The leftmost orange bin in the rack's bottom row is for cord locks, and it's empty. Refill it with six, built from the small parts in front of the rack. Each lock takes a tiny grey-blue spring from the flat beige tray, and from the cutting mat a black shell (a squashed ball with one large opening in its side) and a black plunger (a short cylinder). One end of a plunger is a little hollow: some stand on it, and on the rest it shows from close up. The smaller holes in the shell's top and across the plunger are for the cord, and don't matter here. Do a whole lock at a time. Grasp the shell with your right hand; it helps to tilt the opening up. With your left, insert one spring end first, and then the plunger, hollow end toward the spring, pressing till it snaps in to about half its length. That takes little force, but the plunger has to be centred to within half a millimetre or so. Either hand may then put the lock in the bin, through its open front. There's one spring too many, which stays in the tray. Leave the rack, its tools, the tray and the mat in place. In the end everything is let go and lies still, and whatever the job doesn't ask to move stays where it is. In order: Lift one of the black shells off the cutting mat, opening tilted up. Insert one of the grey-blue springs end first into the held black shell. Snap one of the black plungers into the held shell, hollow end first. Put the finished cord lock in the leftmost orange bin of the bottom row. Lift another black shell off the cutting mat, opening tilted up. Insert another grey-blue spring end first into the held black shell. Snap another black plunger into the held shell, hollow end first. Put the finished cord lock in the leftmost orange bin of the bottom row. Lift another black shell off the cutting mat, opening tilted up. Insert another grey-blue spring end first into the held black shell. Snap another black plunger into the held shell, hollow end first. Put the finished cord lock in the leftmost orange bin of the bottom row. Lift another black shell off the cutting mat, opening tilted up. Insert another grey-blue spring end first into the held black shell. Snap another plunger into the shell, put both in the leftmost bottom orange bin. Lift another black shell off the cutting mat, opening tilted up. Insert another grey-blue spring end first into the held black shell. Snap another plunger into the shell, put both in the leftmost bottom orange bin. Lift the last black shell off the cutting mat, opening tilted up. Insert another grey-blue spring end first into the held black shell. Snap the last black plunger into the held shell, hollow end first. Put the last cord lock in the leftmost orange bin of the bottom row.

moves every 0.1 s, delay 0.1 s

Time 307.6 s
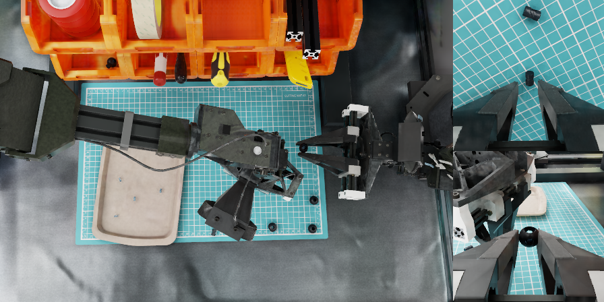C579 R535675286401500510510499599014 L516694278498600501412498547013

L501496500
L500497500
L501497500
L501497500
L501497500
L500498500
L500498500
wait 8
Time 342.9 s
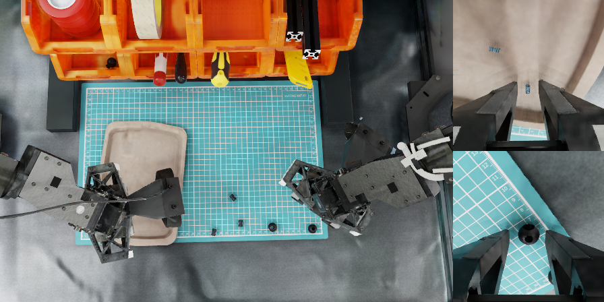C579 R546698265500600500581500442028 L459697259498600500519500402014

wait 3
L500502500
L500504500
L500504500
L500504500
L500503500
L500502500
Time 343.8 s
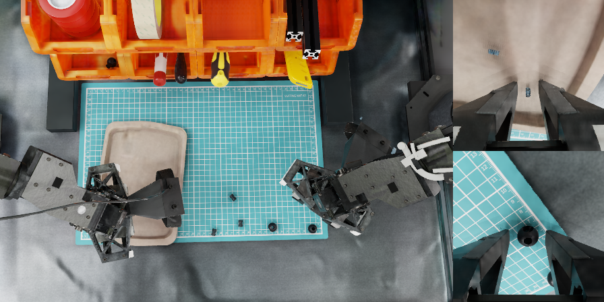C579 R546698265500600500582500442028 L458698259498600500519500402014

R499500499500500500479 L500502500500500500485
R499500499500499500479 L499503500501500501485
R500500500500499500490 L499502500501500501495
R500500500500500500495 L499502500
R499500499500500500495 L500502500
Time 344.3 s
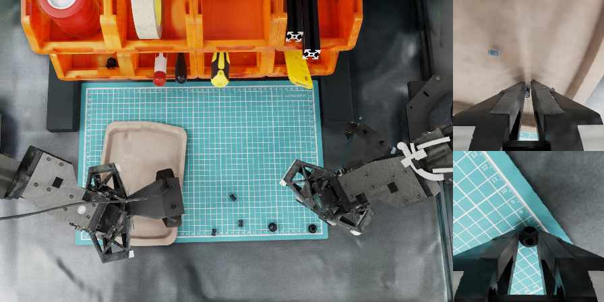C579 R546698265500600500582500443014 L459698259499600500519500402002

R499500500500500500494 L500502500
L500499500
L500496500
R499487499 L501485500498502493498
R499475499 L502475499494503485498
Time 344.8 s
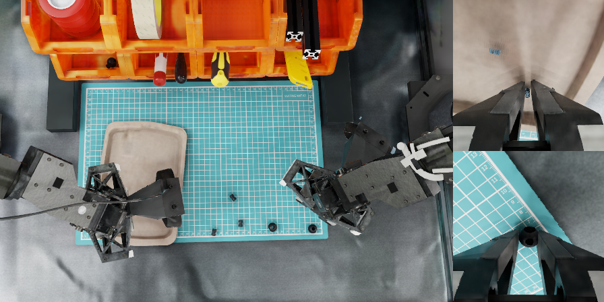C579 R546698265501600500582499443014 L458698260498600500518501402002

R498477499499480501490 L509472501492504479498
R496484498498459502490 L514475503492503478498
R496492498498448502490 L519481508493502478498
R495493498498446502490 L523484510494501477498
R496494499499446501490 L524485512495501477498
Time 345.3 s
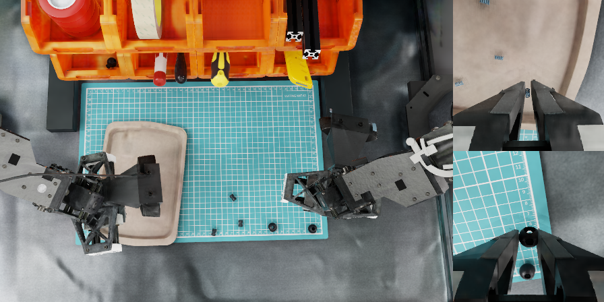C579 R547694265502600501600498491014 L462691261526596490512487402002

R495493499499446502490 L525484512495501476498
R490493497496463508490 L525484513496501476498
R485492496492479514490 L526484513497501476498
R484492496490487518490 L526484513499501476498
R484493497491488519490 L527483513499501476498
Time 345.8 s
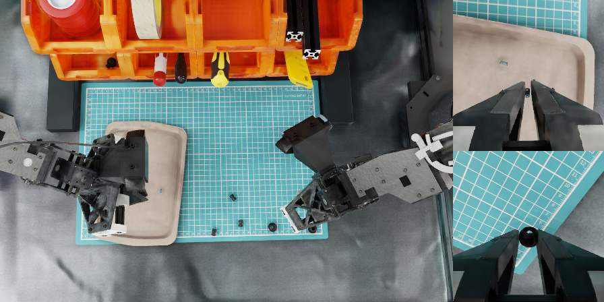C579 R544693264494600495585507552014 L473686267556582484504478402002

R484493497493488519490 L527483513501500476498
R484493496494488519490 L526485514501498477498
R484492497495489520490 L525487515500497478498
R484492497496489520490 L526487516502498478498
R484492498498489520490 L526487516503499478498
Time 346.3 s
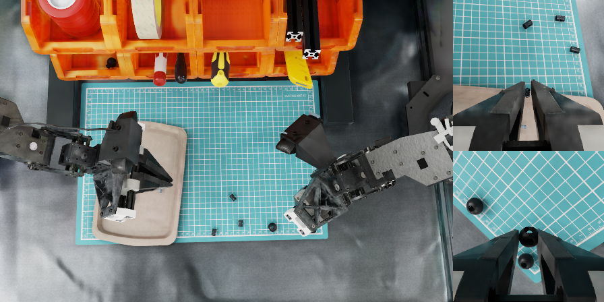C579 R538692263470594483568534566014 L484680272580558485496480402002

R483492499500489521490 L526487515504499478498
R482491503501491522490 L526486515505499477498
R480490505502492523490 L525486515505498478498
R480490508504493524490 L527486512505498477498
R480491511505494524490 L529485510505499476498
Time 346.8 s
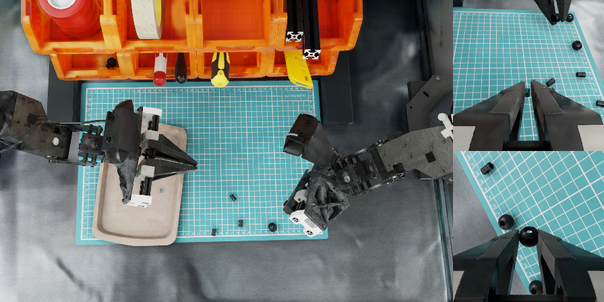C579 R531690263446581477543550576014 L495677279594531489492489401002

R480492513506497522490 L529489506506500476498
R481495514507498521490 L529492502506500476498
R481495513509498520490 L519494500504500484498
R482495513510498520490 L510492499501500491498
R483495513512498520490 L505492500500500496498
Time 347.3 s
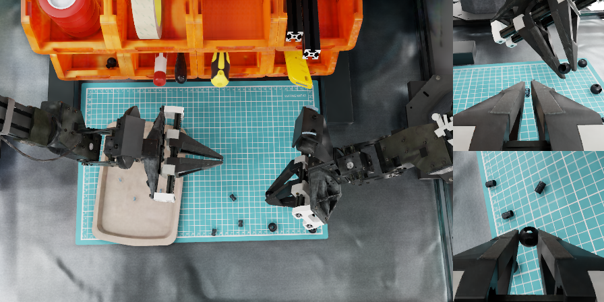C579 R522687267424562480520551584014 L504676281599505491491499400002

R484495514513499519490 L504493500
R484495514514500519490 L503493500
R484494513514501519490 L503493500
R484494513514502518490 L502495500
R484494513514503518490 L502496500
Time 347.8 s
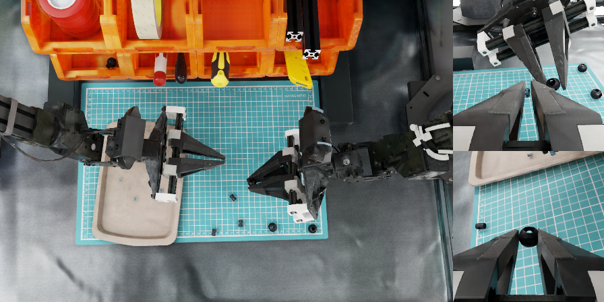C579 R515685273410542490507536593014 L505675280600503491491499400002

R484492512514503518490 L501497500
R483490510514504519490 L500498501
R488492505509503513490 L500498501
R490491503508502512490
R490492503509502512490
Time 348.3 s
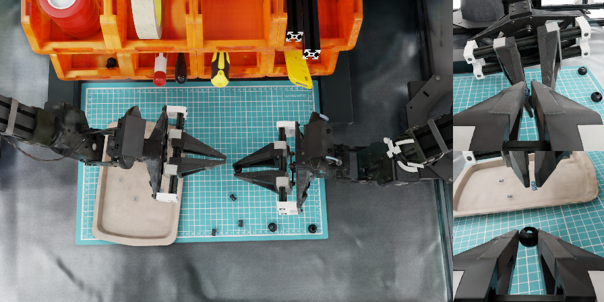C579 R509684278403523501506518598014 L506674280600502491491499400002

R491493504509503512490
R494493502506502509490
R494493501506502508490
R493493501507502509490
R493493502507502510490
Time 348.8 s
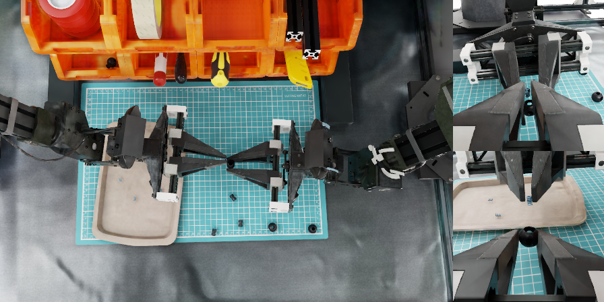C579 R506683280401510507508507599014 L506674281600502491491499400002

R493493502507502510490
R496493501504502507490
R498494500502501504490
R499495500
R500495499
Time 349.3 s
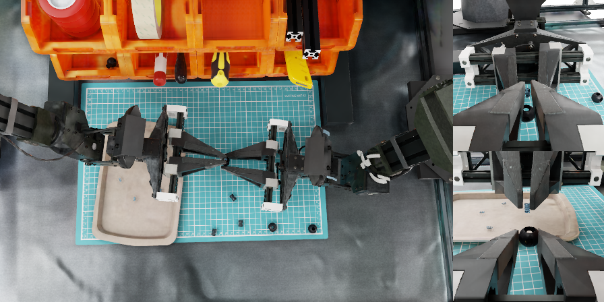C579 R504682281401502510510501599014 L506674281600502491491499400002

R500495499
R500495499
R500496499
R500497499
R500497499
R500498499
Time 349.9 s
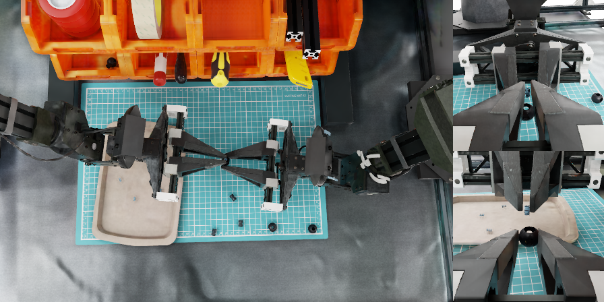C579 R504681281401501510510501599014 L506674281600502491491499400002

R500498499
R500498499
R499498500
hold
L501503500
L502506501
L502506500
L502508500
L502508500
L502508500
L502508500
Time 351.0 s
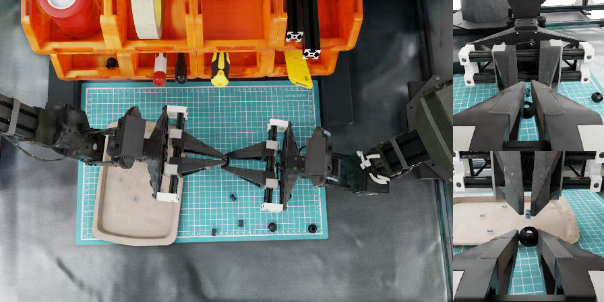C579 R504681281400501510510501600014 L506675281600501491491499400002

L501508500
L501508500
L502507500
L502507500
L501506500
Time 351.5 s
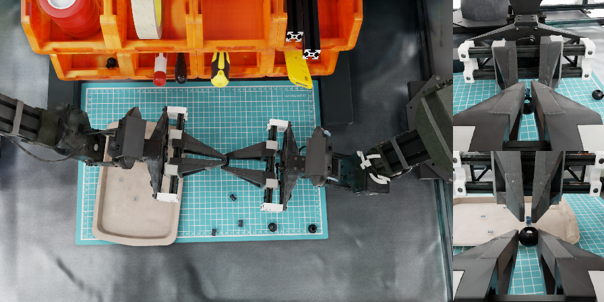C579 R504681281400500510510501600014 L506676281600501491491499400002

L502505500
L502505500
L502505500
L501503500
L500502500
hold
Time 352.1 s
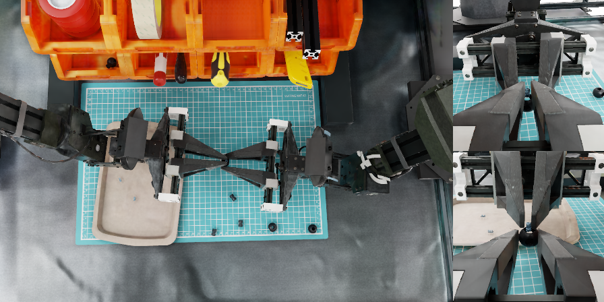C579 R504681281400501510510501600014 L506677281600502491491499400002

hold
hold
L500500501
L499500501
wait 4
L500500501500500500514
L499501500500500500508
hold
hold
hold
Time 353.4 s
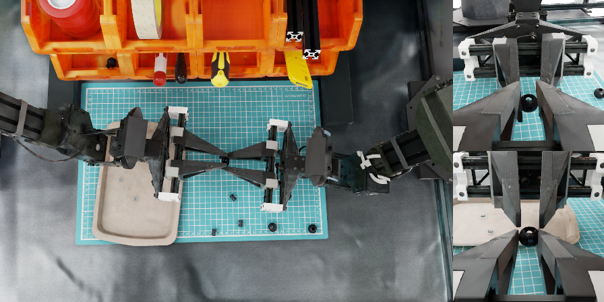C579 R504681281400500510510501600014 L506677281600501491491499400010

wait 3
L489496500502500505500
L478491501505500509500
R515496502500501501490 L483490499507501512500
R529493504499501501490 L493494496509502514500
R531493504 L498498494507502512500
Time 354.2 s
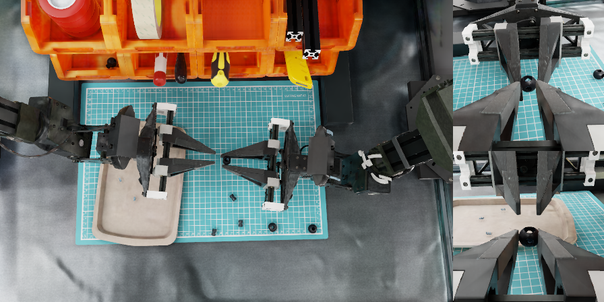C579 R504680282401500510510501599014 L501676282599512491491503400010

R535494504 L501500492507503511500
R539494505 L505500490508504512500
R534495505 L507497491507504510500
R535494504 L508496490507504510500
R539494506501499498490 L508497490508505511500
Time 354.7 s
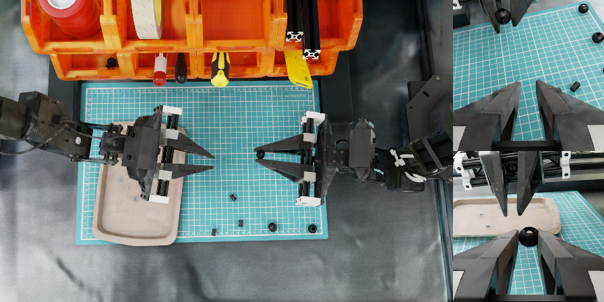C579 R519676284401498511511502599014 L501680280593536491485513402010

R535496505502499498490 L508494490507505509500
R522499504 L509495490507505510500
R511502503 L510497489509506513500
R506503503 L510497488510507515500
R505504501 L510496487509507516500
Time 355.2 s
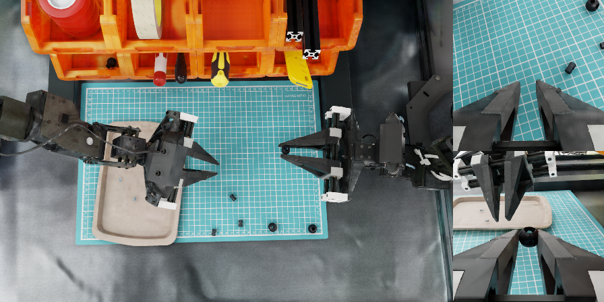C579 R528674285401498510510501599014 L502684278582557490474521406010

R505504501 L510496487508507516500
R505504501 L509496486504508514500
R504503501 L508497489505504511500
R502503501 L508500492507505512500
R501502500 L509501491511508515500
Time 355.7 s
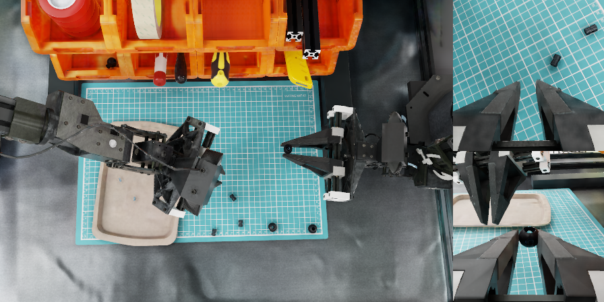C579 R529674285401499510510501599014 L504686274565575489461521411010

R501502501 L509502490510509517505
R501502500 L509502489509510517505
L509502489507510518500
L509501488506509518500
L508500488506509518500
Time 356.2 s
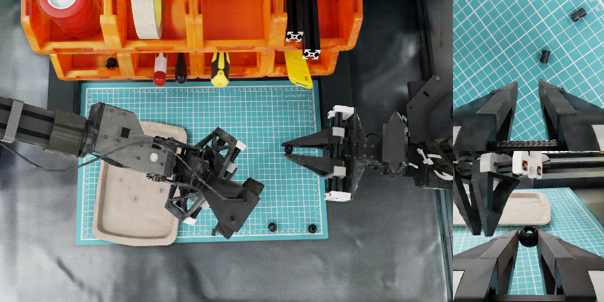C579 R529674285401499510510501599014 L507689272540591493443519420014

L508499488506510518500
L508498487505510516500
L508497489504509514500
L507496491503507511500
L506496491502507510500
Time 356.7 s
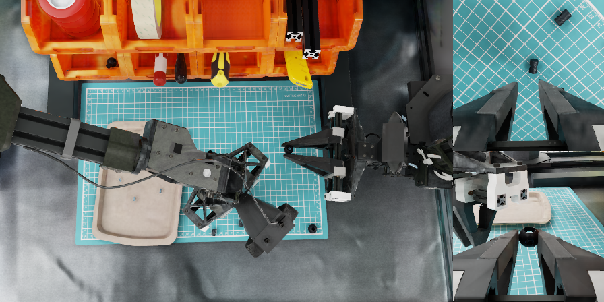C579 R529674285401499510510501599014 L509693269513599498429508430014

L507495491502507510500
L507495490503507511500
L505493491502505507500
L503491493500503502500
L504489495
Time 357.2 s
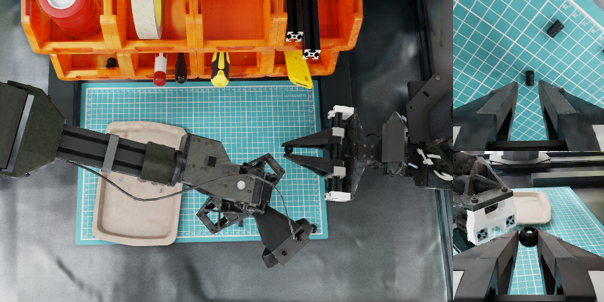C579 R529674285401499510510501599014 L510695267497600501424498436014

L504489496
L504489497
L504489497
L503491497
L502492497
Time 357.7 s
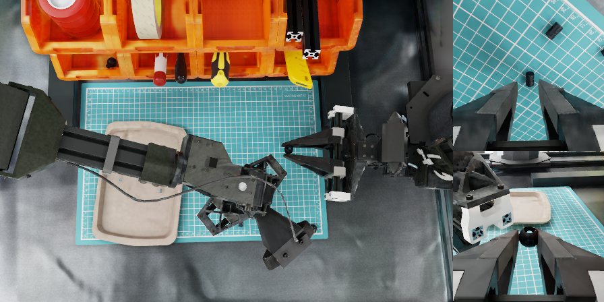C579 R529674285401499510510501599014 L511694266497600500423498437014

L501495498
L501495498
L501495499
L501495500
L501495500
L500497500
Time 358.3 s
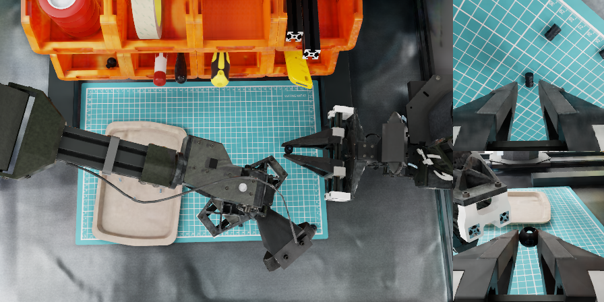C579 R529674285401499510510501599014 L511694266497600500422498437014

L501497500
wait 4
L499505500
L499509499
L498511499
L496514499501501501500
